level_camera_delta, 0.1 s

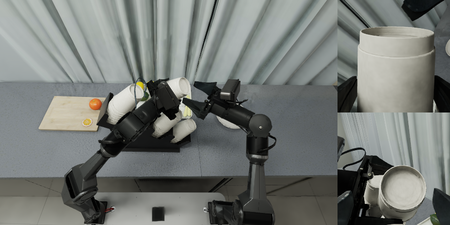R 86 428 368, -85 -2 52, 51 15 85, 83. L 23 467 406, 51 26 82, 53 66 -54, 76. Camera 883, 2 83 56, 100 -3 0

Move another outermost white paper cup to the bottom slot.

R505496509498502505501 L503493496502504498495
